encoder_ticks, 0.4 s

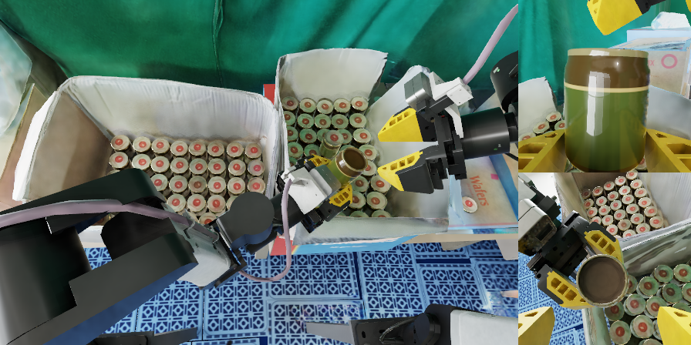R joints -15 84 71 -81 -53 -84, 258 -204 540, 15 79 -60, 94 -30 -17, 66. L joints -58 120 40 82 0 3, 259 -147 461, 52 -85 5, -85 -52 -6, 48. Camera 53 5 888, 46 -5 -89, -5 -100 3
1882,3008,2850,1125,1445,1093,66,1382,3414,2507,2981,2051,2084,48

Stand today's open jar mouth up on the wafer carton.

1906,3002,2837,1157,1445,1123,66,1382,3414,2507,2981,2051,2084,4
